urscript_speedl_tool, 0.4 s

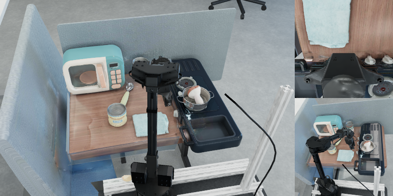R 68 689 740, 7 100 2, -17 -1 99, 20. Camera 763, 0 67 74, 100 0 0

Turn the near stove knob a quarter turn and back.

speedl(in_tool([-0.007, 0.002, 0.026, 0.00, 0.00, -0.08]), a=5)
rq_move(151)
